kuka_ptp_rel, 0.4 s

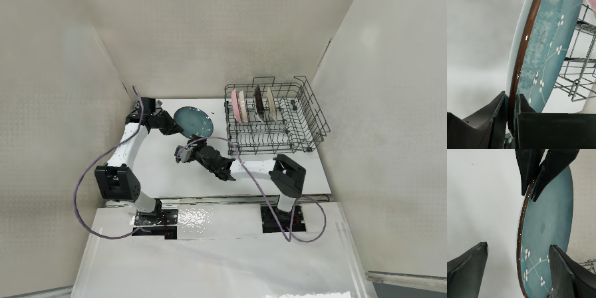R joints 65 100 62 32 21 -51, 292 129 226, 70 70 -11, 49 -37 79, 55. L joints -4 88 82 -46 25 -41, 367 187 225, 52 -46 -72, 28 -71 65, 8. Camera -182 2 952, 51 -3 -86, -3 -100 2

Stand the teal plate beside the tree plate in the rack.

R: PTP_REL {A1 -1.47, A2 2.50, A3 1.01, A4 1.43, A5 -1.69, A6 -0.24}
R: GRIP(31.8)
L: PTP_REL {A1 0.11, A2 -0.12, A3 -0.09, A4 -0.19, A5 -0.13, A6 -0.14}
L: GRIP(0.0)
